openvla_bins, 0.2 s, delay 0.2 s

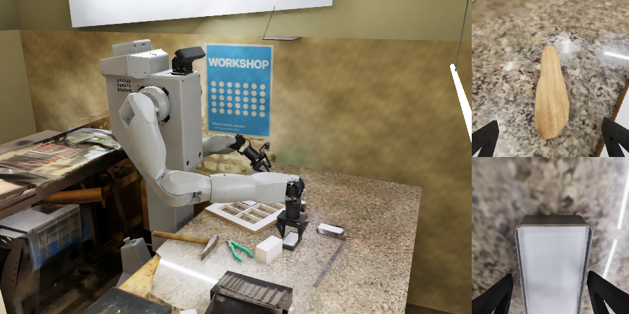R 216 310 1614, 0 94 34, 88 16 -44, 65. L 166 61 2113, 75 65 10, -17 34 -92, 90. Base. Head -6 50. Camera 873, 0 -94 -34

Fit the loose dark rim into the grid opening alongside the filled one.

129 128 127 127 129 127 167 128 128 128 128 128 128 253 128 128 128 128 128
